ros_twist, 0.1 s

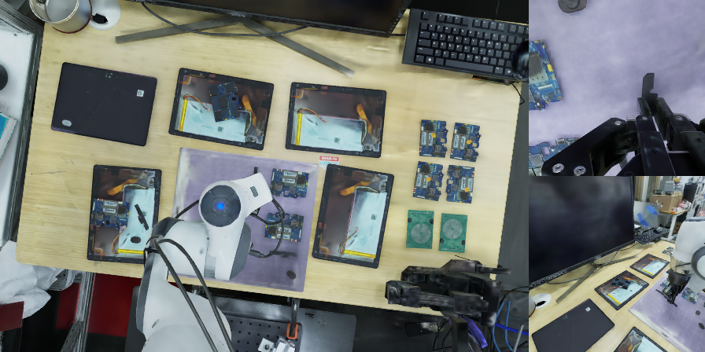R 444 61 36, -5 0 -100, 24 97 -1, 12. Camera 522 1 1103, -1 0 -100, 13 -99 0

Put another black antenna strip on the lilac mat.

twist: {linear: {x: -0.050, y: -0.016, z: -0.050}, angular: {x: -0.01, y: 0.00, z: 0.32}}
gripper: {position: 0.000}
